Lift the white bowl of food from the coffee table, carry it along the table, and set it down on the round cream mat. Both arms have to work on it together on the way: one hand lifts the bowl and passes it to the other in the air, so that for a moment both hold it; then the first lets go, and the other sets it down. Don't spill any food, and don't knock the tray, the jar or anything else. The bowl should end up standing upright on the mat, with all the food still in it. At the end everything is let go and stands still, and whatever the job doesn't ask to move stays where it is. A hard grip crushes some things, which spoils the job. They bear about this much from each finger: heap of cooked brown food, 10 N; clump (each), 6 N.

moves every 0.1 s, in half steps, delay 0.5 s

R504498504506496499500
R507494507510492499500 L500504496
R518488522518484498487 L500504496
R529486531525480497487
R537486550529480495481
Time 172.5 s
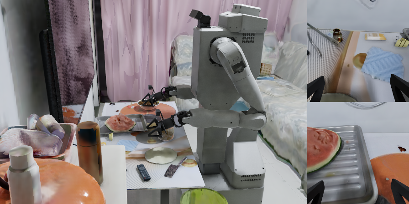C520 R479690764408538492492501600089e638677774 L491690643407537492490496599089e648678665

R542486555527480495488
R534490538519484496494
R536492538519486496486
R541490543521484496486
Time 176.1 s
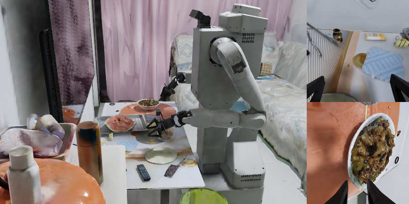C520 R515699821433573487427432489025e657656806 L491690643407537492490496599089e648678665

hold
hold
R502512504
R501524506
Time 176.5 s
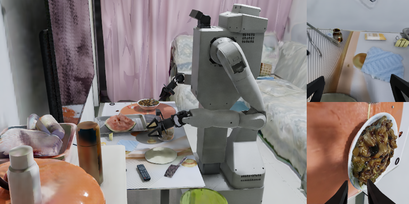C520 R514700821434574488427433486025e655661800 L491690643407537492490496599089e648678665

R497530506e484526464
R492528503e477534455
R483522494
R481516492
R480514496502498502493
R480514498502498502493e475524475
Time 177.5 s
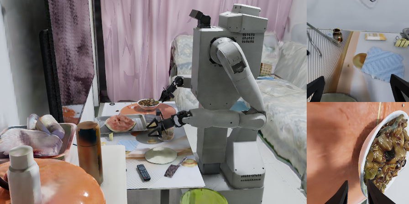C520 R513708822435575488426434487024e651666793 L491690643407537492490496599089e648678665

R488512499
R490508497e486514484
R492504497e488512481
R494500497
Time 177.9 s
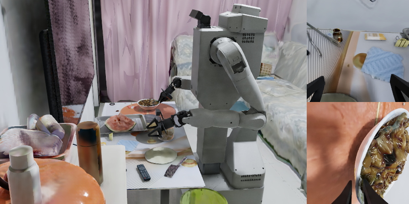C520 R509710822434574488427433486015e647669791 L491690643407537492490496599089e648678665

R496500498498500502485
R496500498498498502485
R500504498500498500494
R500502500500500500495
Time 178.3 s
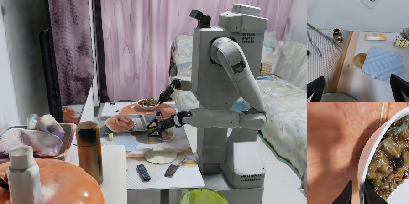C520 R508713822435575489427434485015e646670790 L491690643407537492490496599089e648678665

R498500500500500500495
R498498498
R500494500
R500486500
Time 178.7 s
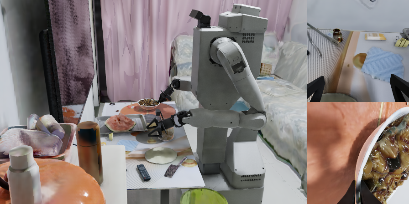C520 R508713821434574488427433486006e645671789 L491690643407537492490496599089e648678665

R500478500
R500472500
R494462499e497504494
R490456499499500506495e497504494
R486452498499500510495
R479456494497500512495
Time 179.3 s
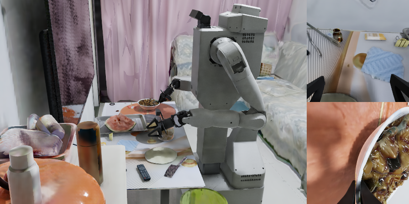C520 R508712821435575488426434485006e645671789 L491690643407537492490496599089e648678665

R477460493498500514495
R475460493498500514495
R474462495498500514495
R475462493498498516495
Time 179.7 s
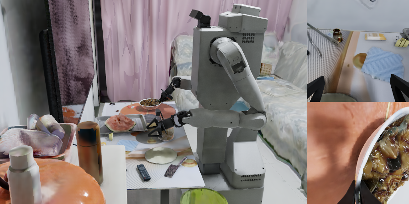C520 R511712822440579489422439485006e645671788 L491690643407537492490496599089e648678665

R475462493498498516495
R478466496499500512495
R486478496499500508495
R492492501
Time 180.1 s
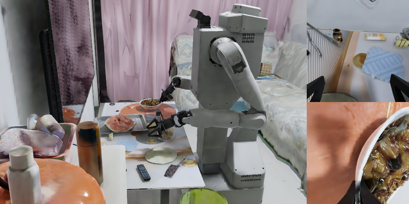C520 R512711822440580489422439486006e645671787 L491690643407537492490496599089e648678665

R496496502
hold
hold
hold
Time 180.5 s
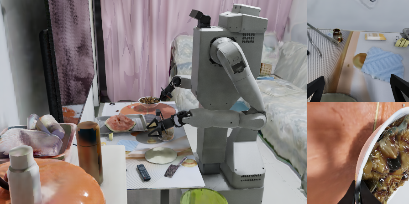C520 R509708821436576489425435486006e645671788 L491690643407537492490496599089e648678665

R498494500 L502498502496506502500
R498488500 L504496504490510501500
R500476500 L507492507482520502487
R498464498 L513490512477526503487
R498448496498498500495 L518484518473530503480
R498438496 L522482521473528503487
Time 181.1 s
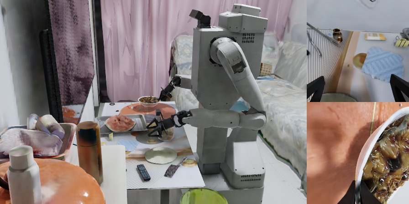C520 R509707821435576489426434486006e645671788 L491689643407536492490497599089e649678664

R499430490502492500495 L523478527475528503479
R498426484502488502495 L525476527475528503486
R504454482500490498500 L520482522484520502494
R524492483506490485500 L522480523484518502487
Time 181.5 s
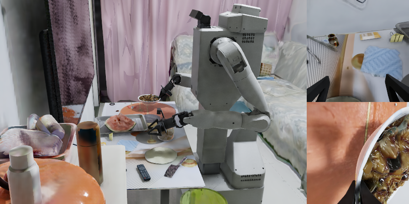C520 R509702821436576488426435486006e645671789 L492688644406535500504509599072e652676653

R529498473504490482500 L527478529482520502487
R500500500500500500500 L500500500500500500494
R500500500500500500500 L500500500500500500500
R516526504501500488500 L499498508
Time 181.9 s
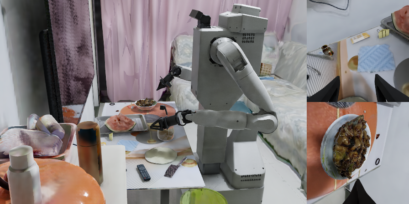C520 R505682818429569483433427483000e644670795 L496684649407534512521526594047e656672639

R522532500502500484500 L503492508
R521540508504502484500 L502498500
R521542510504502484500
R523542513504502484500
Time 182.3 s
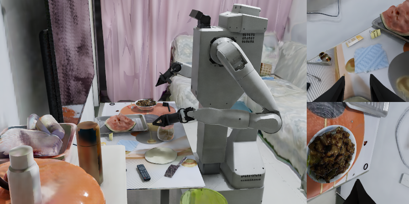C520 R503673813427565479438424480000e643670798 L499682652407534516528533590034e658669632

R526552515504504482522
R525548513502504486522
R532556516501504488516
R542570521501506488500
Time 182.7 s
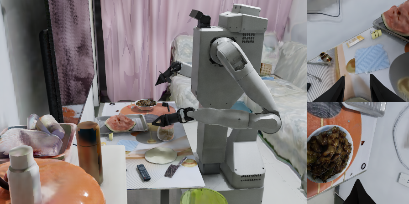C520 R502671812426564478439423480000e642670797 L499681652407534517528534590034e657669632

R548578524502508486500e529496453
R548578520502508486500e524498450
R540564517501508488500
R535556514501506488500
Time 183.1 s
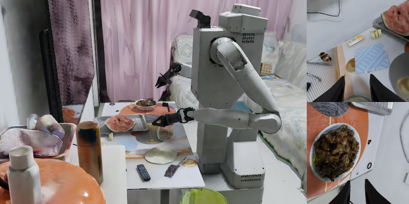C520 R505676814429568480435427480020e643670796 L499681652407534517528534590034e658669632

R533548512502506486500
R529542511502506486500
R525538511503506488500e503504476
R527540509503506488500e503504474
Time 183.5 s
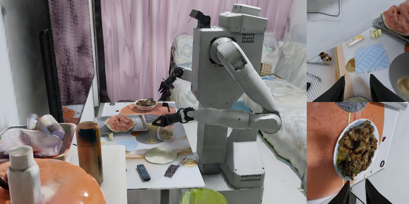C520 R511688818432572484431430483021e648669789 L499681652407534517528533590034e658669632

R523540507501504490500
R519536506499502492500
R508536503501502492500
R498534500501502494500
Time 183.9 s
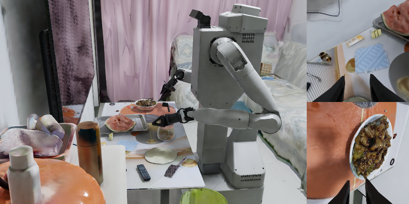C520 R515694821435575487427434484021e650669786 L499681652407534517528533590034e658669632

R492530497
R494522499
R498522500
R498522500
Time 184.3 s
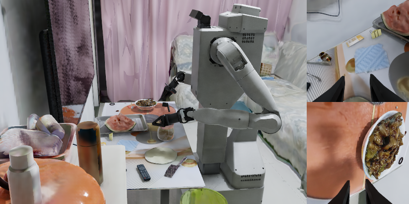C520 R518699822437577489424436486021e650669783 L499681652407534517528533590034e658669632

R498524500
R498524500
R500520500
R504516502
